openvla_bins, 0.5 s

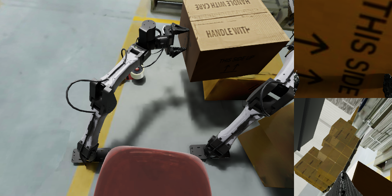R 581 -397 625, -35 -91 21, 42 5 90, 0. L 175 -267 716, 99 -13 8, -2 -63 -78, 94. Camera 881, -1 -46 -89

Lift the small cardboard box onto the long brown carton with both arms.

105 133 87 118 150 136 0 135 130 130 127 119 122 255
